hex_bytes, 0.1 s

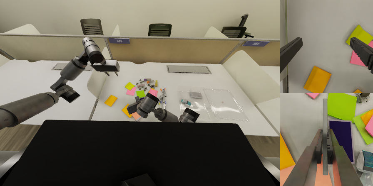R -7 576 286, -6 81 58, 92 -19 35, 6. L -222 466 475, 1 94 33, 100 0 -2, 68. Base. Head 0 58. Camera 637, 0 84 54, 100 0 0

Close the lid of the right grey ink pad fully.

7F98328018C97FA884FFF800800800800800800422800800800800800
